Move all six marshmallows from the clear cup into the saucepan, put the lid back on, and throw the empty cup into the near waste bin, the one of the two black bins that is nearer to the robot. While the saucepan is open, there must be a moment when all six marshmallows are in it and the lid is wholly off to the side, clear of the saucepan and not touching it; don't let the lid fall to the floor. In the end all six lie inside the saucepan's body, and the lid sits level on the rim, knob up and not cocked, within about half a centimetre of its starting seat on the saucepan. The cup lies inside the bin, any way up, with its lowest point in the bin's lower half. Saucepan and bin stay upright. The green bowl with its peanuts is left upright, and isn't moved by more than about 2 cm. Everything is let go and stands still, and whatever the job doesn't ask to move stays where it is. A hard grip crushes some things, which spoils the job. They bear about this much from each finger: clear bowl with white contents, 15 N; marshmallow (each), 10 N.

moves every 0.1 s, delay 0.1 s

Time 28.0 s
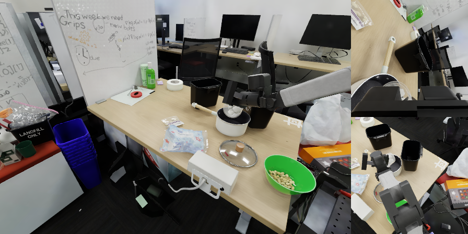C534 R573590423465537586523414546005

R501515492517492478500
R501515491517492478500
R500512490517492478500
R499509490517493478500
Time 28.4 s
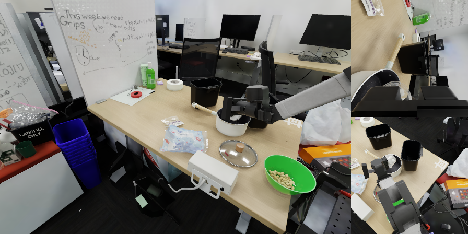C534 R572595421464531588501406534005

R497505489517493478500
R496503488517493478500
R497501489512495483500
R498502489511496484500
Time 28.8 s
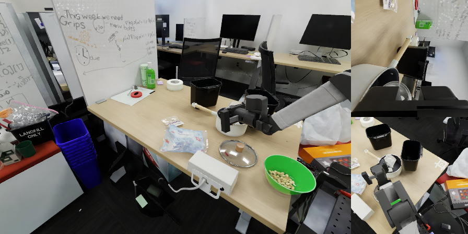C534 R570597419463525589479404518005

R499503490510497485500
R499506489509497485500
R499511487508497483500
R499513486508496482500
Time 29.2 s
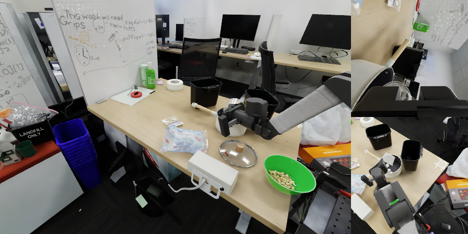C534 R568594418462519591466406506005

R500512487508497483500
R502511490505498488500
R503510492502499492500
R504509493500499495500
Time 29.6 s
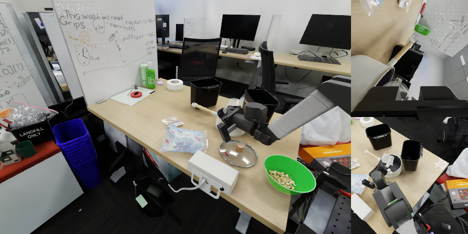C534 R566595416462517591454411497005

R504509493499500497500
R504511493498500498500
R504512493498500498500
R503511494498500498500
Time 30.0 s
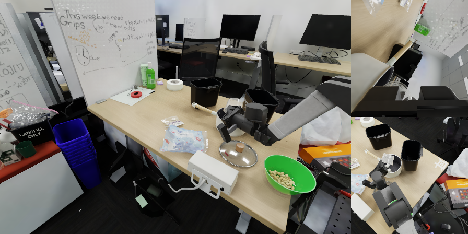C534 R567595416462516591453412496005

R502506497
R501502499
hold
hold
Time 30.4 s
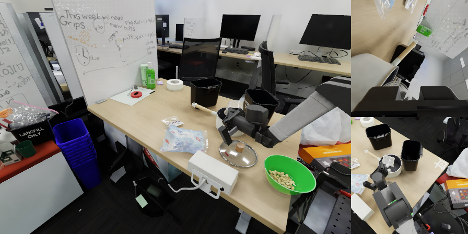C534 R567597414462518591451413497005

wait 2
R502490502496501505500
R505479505493502510500
R508465508489504516500
R510448511486505521500
R512432515487506525500
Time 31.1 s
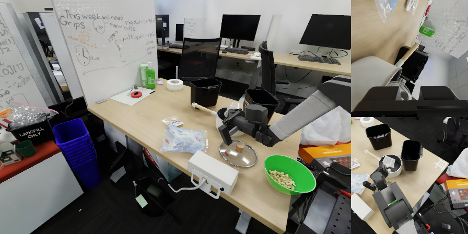C534 R568598414463524590456410505005

R514426518488506528500
R518432521488507529500
R519444518486506529500
R519454515485505528500
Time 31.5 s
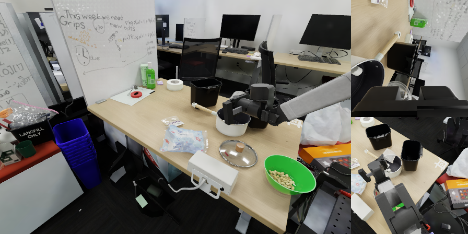C534 R572581419465523591479404516005

R518457513485504528500
R519454512486505529500
R521450512488505530500
R524448511490506530500
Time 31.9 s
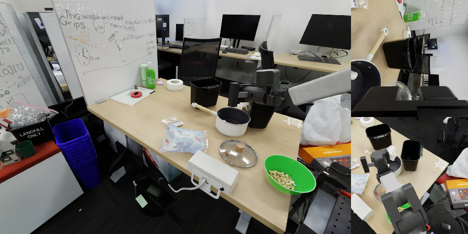C534 R578576424467528590503405530005

R526448511491507531500
R528451510492508531500
R530453509492508531500
R532456507493508530500
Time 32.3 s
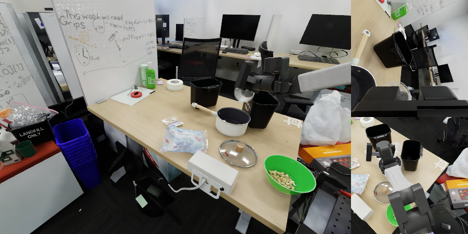C534 R586570429470528591529412537005

R533456507494509530500
R535456506495510530500
R535455506496510530500
R536456506496511530500
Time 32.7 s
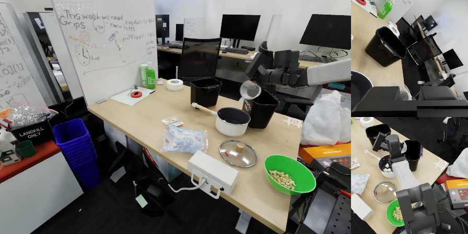C534 R597568433475529592554425538005

R537457506497511530500
R538457506497511530500
R537460505497511530500
R537465505497511529500
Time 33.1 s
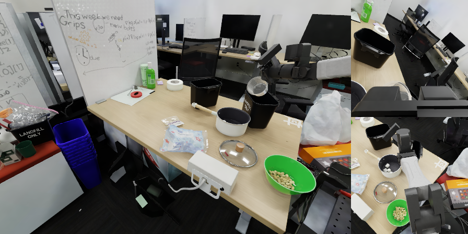C534 R610565436482529594575442532005

R536470505497511529500
R529488504497509526500
R522502502497507522500
R514512501497504517500
